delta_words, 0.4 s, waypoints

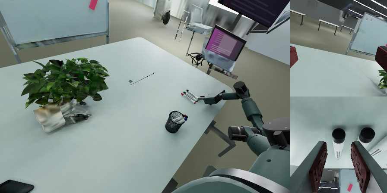R 533 632 724, -45 71 54, -77 0 -64, 24. L -573 306 13, -59 -3 80, 77 -32 56, 86. Base. Head -37 49. Camera 662, 12 69 72, 98 -18 0

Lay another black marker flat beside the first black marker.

R right 13 up 83 near 15 tipaway 0 open 17 L right 0 tipaway 0 B500500500 E500500
